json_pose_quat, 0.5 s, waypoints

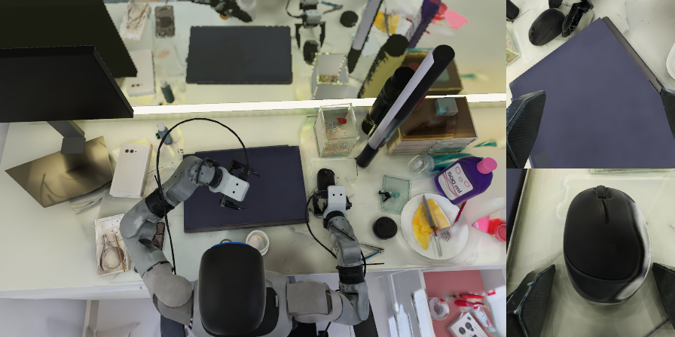R 300 -256 9, 82 0 -57, 1 -100 0, 70. L 271 -25 142, -12 -73 -67, -84 43 -32, 82. Camera -11 -30 1036, 36 -1 -93, -3 -100 -1
{"right": {"position": [0.300, -0.256, 0.009], "rotation": [0.001, -0.885, -0.002, -0.465], "gripper": 0.070}, "left": {"position": [0.271, -0.025, 0.142], "rotation": [0.242, 0.422, -0.812, 0.324], "gripper": 0.082}}

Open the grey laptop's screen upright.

{"right": {"position": [0.302, -0.256, 0.020], "rotation": [-0.001, -0.877, 0.002, -0.480]}, "left": {"position": [0.271, -0.020, 0.140], "rotation": [0.233, 0.417, -0.815, 0.329]}}
